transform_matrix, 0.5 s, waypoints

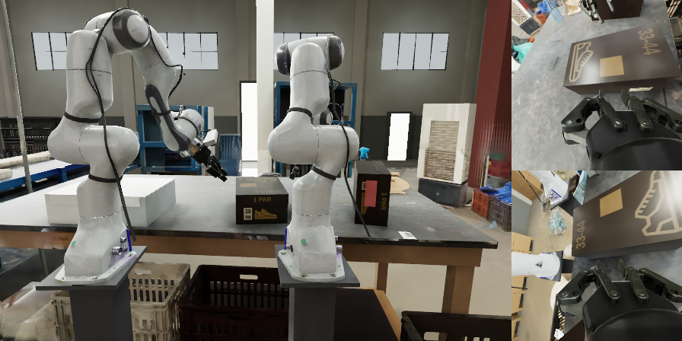R 462 -315 161, -45 49 -75, 87 3 -50, 44. L 445 -16 162, 23 -65 -72, -96 -5 -26, 44. Camera -883 -130 437, 98 -2 -19, -2 -100 0
right matrix: 0.223 0.867 -0.445 0.462 0.869 0.031 0.494 -0.315 0.443 -0.497 -0.746 0.161; gripper: 0.044
left matrix: -0.133 -0.964 0.230 0.445 -0.758 -0.050 -0.650 -0.016 0.639 -0.261 -0.724 0.162; gripper: 0.044

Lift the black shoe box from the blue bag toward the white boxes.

right matrix: 0.223 0.863 -0.453 0.461 0.868 0.036 0.495 -0.291 0.444 -0.504 -0.741 0.055
left matrix: -0.133 -0.966 0.222 0.445 -0.760 -0.045 -0.649 -0.040 0.637 -0.255 -0.728 0.054
